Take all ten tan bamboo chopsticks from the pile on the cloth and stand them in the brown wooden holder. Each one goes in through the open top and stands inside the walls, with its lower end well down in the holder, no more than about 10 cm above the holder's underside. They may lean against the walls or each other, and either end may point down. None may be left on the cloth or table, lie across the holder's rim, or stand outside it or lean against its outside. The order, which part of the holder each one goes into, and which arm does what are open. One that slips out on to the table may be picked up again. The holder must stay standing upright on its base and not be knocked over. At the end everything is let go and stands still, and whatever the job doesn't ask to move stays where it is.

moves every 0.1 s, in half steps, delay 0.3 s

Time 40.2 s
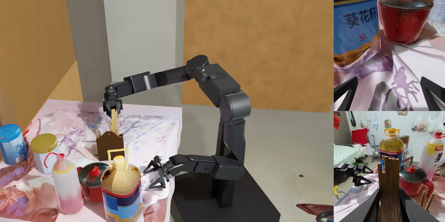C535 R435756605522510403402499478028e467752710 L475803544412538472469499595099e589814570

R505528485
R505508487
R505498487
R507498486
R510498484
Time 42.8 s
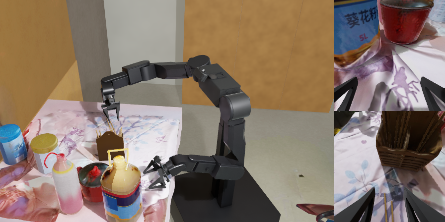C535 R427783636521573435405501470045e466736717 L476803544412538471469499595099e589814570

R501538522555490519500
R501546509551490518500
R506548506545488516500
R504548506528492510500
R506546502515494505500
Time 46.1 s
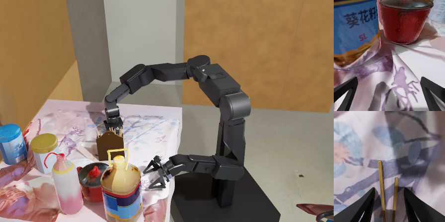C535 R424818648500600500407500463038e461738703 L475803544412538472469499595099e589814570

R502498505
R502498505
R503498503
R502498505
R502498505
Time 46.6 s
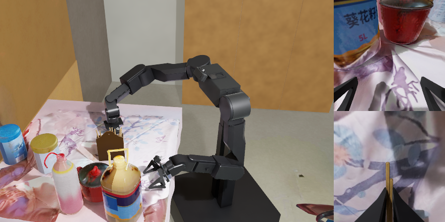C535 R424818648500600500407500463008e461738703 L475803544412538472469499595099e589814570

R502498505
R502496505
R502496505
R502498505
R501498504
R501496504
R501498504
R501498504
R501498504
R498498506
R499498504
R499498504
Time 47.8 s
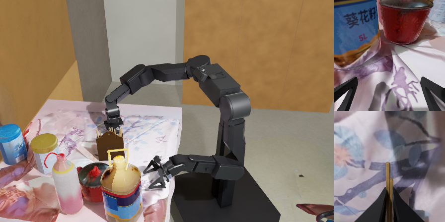C535 R425818648500600500407500463008e461738703 L475803544412538472469499595099e589814570

R497472503499500502495
R499448504500500500495
R491398490489500501495
R481358476478502501492
R474328466465504498492
R477326462458504494492
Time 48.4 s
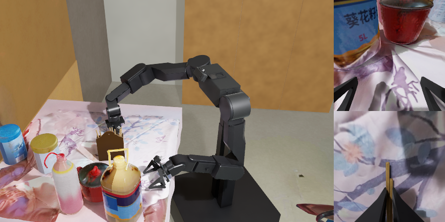C535 R428815649505600499407505464008e462736705 L475803544412538472469499595099e589814570

R476330454450506491492
R470328445444508491492
R469338443440512490492e504472508
R470346441438512489492e501486503
R475362436437510487492
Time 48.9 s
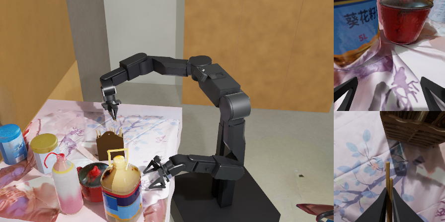C535 R428780640517592465407504465008e463722711 L475803544412538472469499595099e589814570

R477372431439510487492
R483384416437508487492
R494396403435504486492
R495420403441502486492
R495430410446502490492
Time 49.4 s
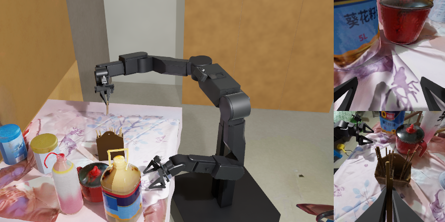C535 R423747626522557421404501473008e463721711 L475803544412538472469499595099e589814570

R491446421458504492492
R496460431468502493492
R497472459482500498492e494526462
R501478479492498499492e497514478
R497478490
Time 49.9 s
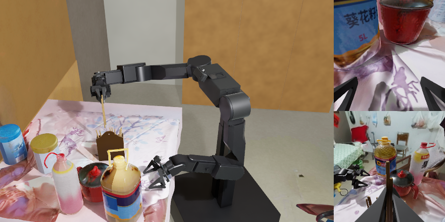C535 R421733606523514404403501477008e460732703 L475803544412538472469499595099e589814570

R499478491
R499478489
R501478490
R501480490
R503486492
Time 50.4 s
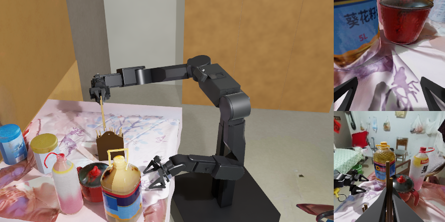C535 R420732603523510403403501477008e460735699 L475803544412538472469499595099e589814570

R501488496
R500488500
R500490500
R500492500
R500496500
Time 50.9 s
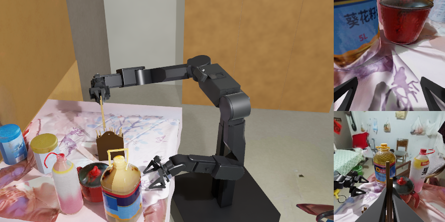C535 R421731602523509403403501477008e460736698 L475803544412538472469499595099e589814570

hold
hold
R499522497
R498546493
R498584495
R499620497
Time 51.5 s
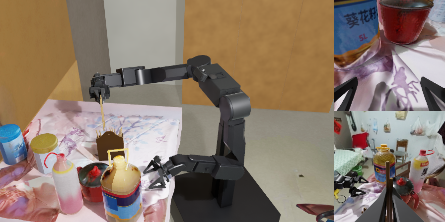C535 R421731602523509403403500477008e460736698 L475803544412538472469499595099e589814570

R497632501501502492492
R497622501500502494492
R497596501498502493492
R496582499496502492492
R497560501
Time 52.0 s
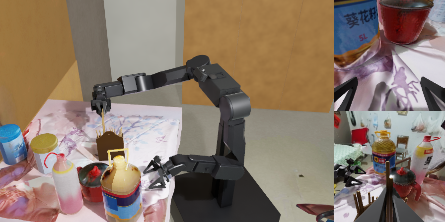C535 R421752601524511403403497476008e461747695 L475803544412538472469499595099e589814570

R499540502496502492492
R501524503
R501512503e502498507
R504512501e500498506
R505518504506500500492
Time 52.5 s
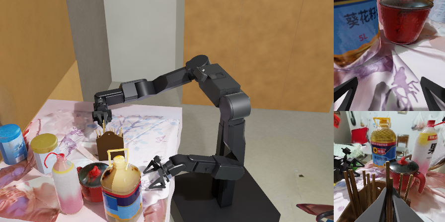C535 R420767601523509403403499476008e463755691 L475803544412538472469499595099e589814570

R502514507
R504510506
R502512507
R499510508
R499508508
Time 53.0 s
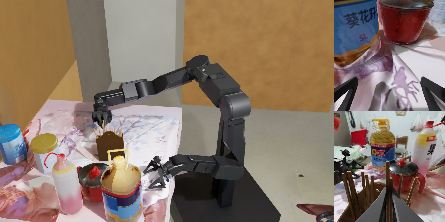C535 R420766600523507403403499477008e463755691 L475803544412538472469499595099e589814570

R498504506
R499500502
hold
hold
hold
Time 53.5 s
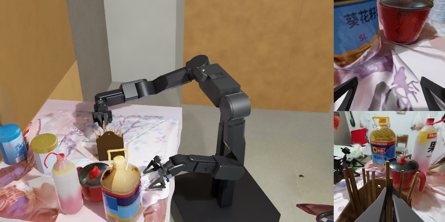C535 R420768601523508403403500477008e463755692 L475803544412538472469499595099e589814570

R501496504500500500530
R499496510500500500530
R493494533500500500524
R486496552500500500505
R473488577
R467476590e496454549
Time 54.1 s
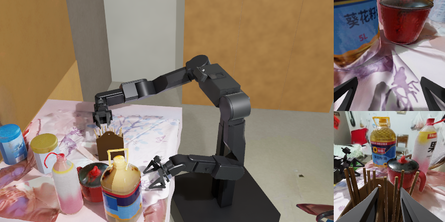C535 R421768602524508403403500476035e463754693 L475803544412538472469499595099e589814570

R462460591497508501500e496444549
R467464584507504505500
R478470556
R479468535
R489478519
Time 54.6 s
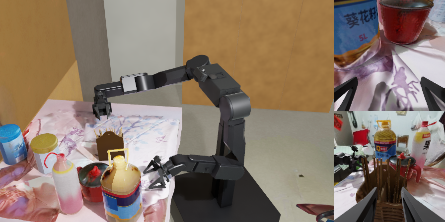C535 R417766622524508403403501476037e463749702 L475803544412538472469499595099e589814570

R492488512
R495490502
R496490499
R496490499
R496490499
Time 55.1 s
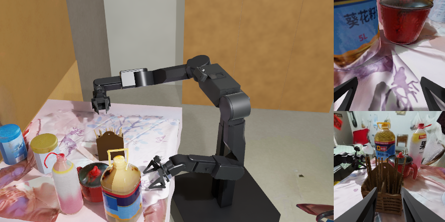C535 R415763628523509403403501477037e463743706 L475803544412538472469499595099e589814570

R496490501
R496492499
R498494499
R501494498
R501496498
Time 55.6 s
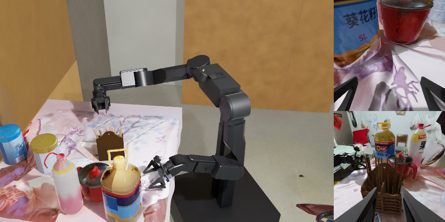C535 R415763628523509403403501477037e463743706 L475803544412538472469499595099e589814570

hold
hold
R501496498
hold
R501496498
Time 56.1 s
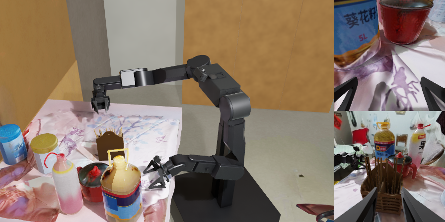C535 R414763628523509403403501477037e463742706 L475803544412538472469499595099e589814570

hold
hold
hold
hold
hold
